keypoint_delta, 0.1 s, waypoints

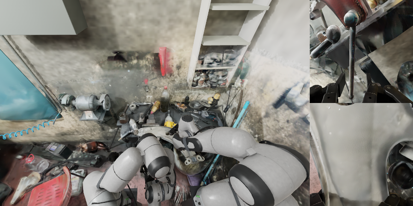R 194 963 400, 3 100 -7, 74 3 68, 85. L -96 1121 321, -24 26 94, 83 55 6, 41. Camera 1088, -2 74 67, 100 2 0

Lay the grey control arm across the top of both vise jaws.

R495482519498502514494499505 L513391526462527484446549452
